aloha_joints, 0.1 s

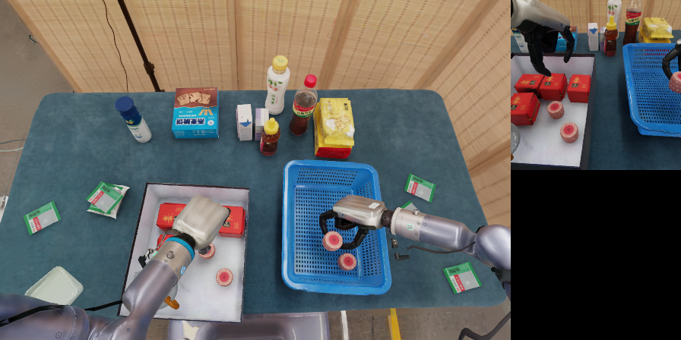R joints 8 -81 75 -78 -49 -50 -47, 320 -241 121, -55 59 -60, 78 61 -12, 40, tips -19 88 117, -36 124 135, -34 80 85, -48 80 71, -62 79 58. L joints -102 -66 4 -129 3 63 39, 352 38 171, -11 -10 -99, 83 -56 -3, 51, tips -6 86 125, 8 130 142, 19 78 94, 34 77 79, 51 79 68. Camera 199 -22 831, 41 -7 -91, -12 -99 2
[-1.774, -1.155, 0.074, -2.250, 0.048, 1.092, 0.676, 0.50, -0.006, 0.086, 0.125, 0.008, 0.130, 0.142, 0.019, 0.078, 0.094, 0.034, 0.077, 0.079, 0.051, 0.079, 0.068, 0.146, -1.421, 1.304, -1.368, -0.864, -0.873, -0.823, 0.38, -0.019, 0.088, 0.117, -0.036, 0.124, 0.135, -0.034, 0.080, 0.085, -0.048, 0.080, 0.071, -0.062, 0.079, 0.058]

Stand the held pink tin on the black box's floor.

[-1.844, -1.138, 0.051, -2.216, -0.093, 1.081, 0.683, 0.56, -0.006, 0.086, 0.125, 0.008, 0.129, 0.142, 0.019, 0.078, 0.094, 0.034, 0.077, 0.079, 0.051, 0.079, 0.068, 0.155, -1.375, 1.231, -1.552, -0.941, -0.617, -0.614, 0.00, -0.019, 0.088, 0.117, -0.036, 0.124, 0.135, -0.034, 0.080, 0.085, -0.048, 0.080, 0.071, -0.062, 0.079, 0.058]
